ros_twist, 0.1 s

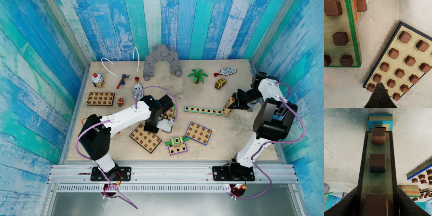R 339 -322 102, 9 51 -85, -99 16 -1, 31. L 212 95 96, 7 7 -100, -98 21 -5, 0. Camera -152 25 943, 49 2 -87, 0 -100 -2

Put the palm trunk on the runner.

right_twist: {linear: {x: -0.005, y: -0.014, z: -0.002}, angular: {x: 0.00, y: 0.00, z: 0.00}}
right_gripper: {position: 0.000}
left_twist: {linear: {x: 0.000, y: 0.000, z: 0.000}, angular: {x: 0.00, y: 0.00, z: 0.00}}
left_gripper: {position: 0.000}
